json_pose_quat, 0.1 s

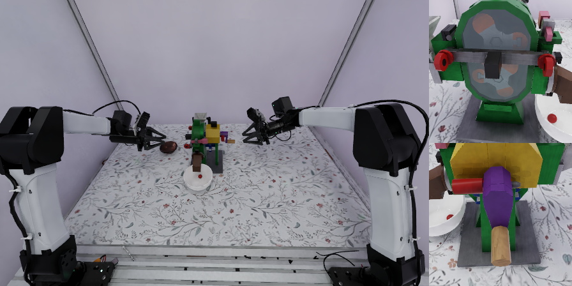R 453 -111 156, 3 91 -42, 100 -3 1, 41. L 434 238 162, 9 -98 -19, -100 -9 0, 33. Camera -74 2 598, 74 3 -67, 2 -100 -2
{"right": {"position": [0.453, -0.111, 0.156], "rotation": [0.370, -0.602, -0.591, -0.389], "gripper": 0.041}, "left": {"position": [0.434, 0.238, 0.162], "rotation": [0.428, 0.572, -0.520, 0.469], "gripper": 0.033}}

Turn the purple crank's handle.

{"right": {"position": [0.452, -0.111, 0.159], "rotation": [0.376, -0.598, -0.591, -0.389], "gripper": 0.042}, "left": {"rotation": [0.428, 0.571, -0.519, 0.470], "gripper": 0.034}}
